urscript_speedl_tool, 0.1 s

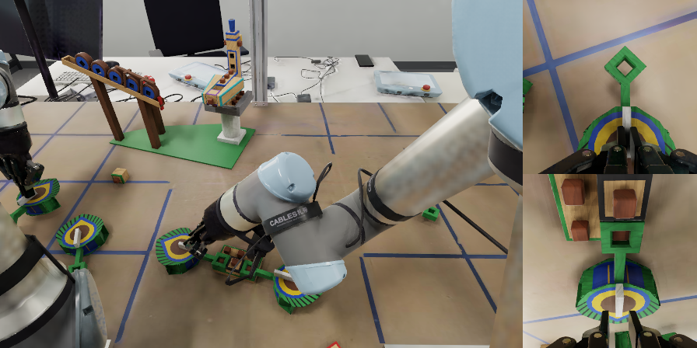R -147 512 367, -62 76 20, -31 0 -95, 21. L -570 504 502, -8 97 -24, -94 1 33, 7. Camera 587, 0 67 75, 100 1 0

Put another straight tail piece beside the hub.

speedl(in_tool([0.006, -0.019, -0.010, 0.05, 0.04, 0.04]), a=5) # right
rq_move(194) # right
speedl(in_tool([0.000, 0.000, 0.000, 0.00, 0.00, 0.00]), a=5) # left
rq_move(254) # left
